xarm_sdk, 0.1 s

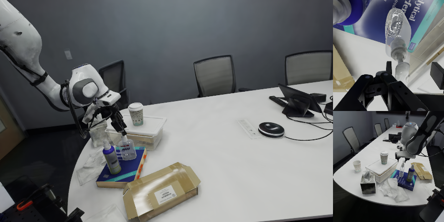R 569 47 206, 20 -19 -96, 70 71 1, 60. Camera 123 -544 644, 72 52 -46, 54 -84 -11
arm.set_servo_cartesian([568.5, 47.0, 205.9, 179.4, 16.2, 135.0])
arm.set_gripper_position(578)

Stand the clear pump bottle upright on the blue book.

arm.set_servo_cartesian([546.4, 55.2, 268.2, 180.2, 14.9, 134.9])
arm.set_gripper_position(580)
